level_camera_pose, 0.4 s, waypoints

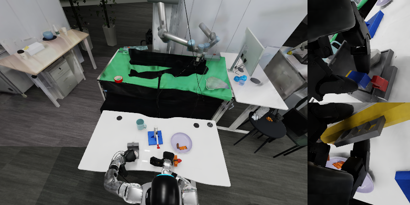R 115 1111 345, -7 99 -11, 2 11 99, 27, tips -10 66 131, -8 103 129, -48 45 62. L -171 1120 382, -22 84 50, -98 -17 -14, 15, tips 6 -78 129, 8 -97 128, -40 -46 63. Camera 1163, 2 75 66, 100 -2 0
R529778336493599489502511599027t500500500i500500500m500500500 L457780345478584550402483486015t500500500i500500500m500500500

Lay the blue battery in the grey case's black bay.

R529781338502600493507507600000t500501500 L457782348480582553402485486000
